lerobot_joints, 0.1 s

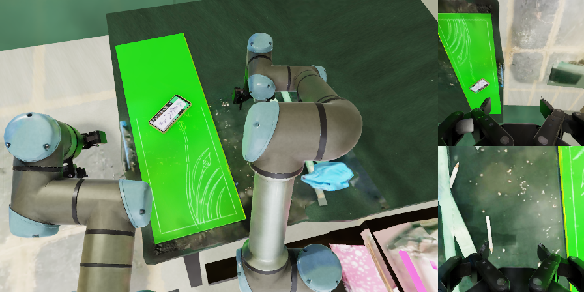R joints 75 -64 98 -123 -91 -7, 622 -253 75, -1 0 -100, 12 99 0, 88. L joints 73 -127 113 -104 -81 -15, 372 290 424, 49 2 -87, -2 100 1, 87. Camera -148 94 1180, 50 -14 -86, -26 -97 1
{"right_j1.pos": 74.8, "right_j2.pos": -64.3, "right_j3.pos": 97.5, "right_j4.pos": -123.2, "right_j5.pos": -90.9, "right_j6.pos": -7.5, "right_grip.pos": 100, "left_j1.pos": 73.0, "left_j2.pos": -127.2, "left_j3.pos": 113.0, "left_j4.pos": -104.3, "left_j5.pos": -81.3, "left_j6.pos": -14.6, "left_grip.pos": 100}

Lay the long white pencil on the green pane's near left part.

{"right_j1.pos": 69.8, "right_j2.pos": -65.1, "right_j3.pos": 100.0, "right_j4.pos": -125.1, "right_j5.pos": -90.9, "right_j6.pos": -18.2, "right_grip.pos": 100, "left_j1.pos": 73.0, "left_j2.pos": -127.2, "left_j3.pos": 113.0, "left_j4.pos": -104.3, "left_j5.pos": -81.3, "left_j6.pos": -14.6, "left_grip.pos": 100}
